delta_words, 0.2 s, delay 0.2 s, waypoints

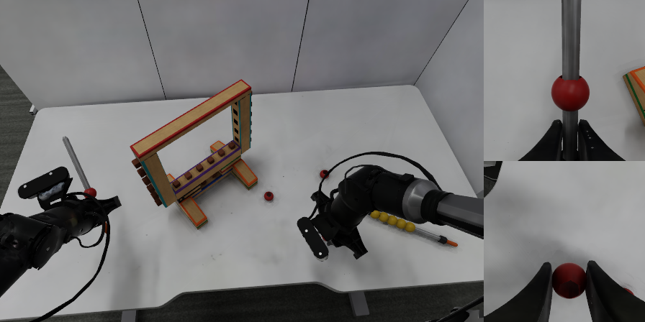R 174 639 222, -6 100 2, -49 -5 87, 23. L -297 561 250, -5 82 57, 93 -17 34, 10. Camera 704, -1 84 54, 100 1 0

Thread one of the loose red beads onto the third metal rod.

R left 118 up 147 away 16 tipnear 9 cw 40 tipleft 28 close 23 L right 78 up 102 near 11 tipaway 40 cw 45 tipleft 27 close 10
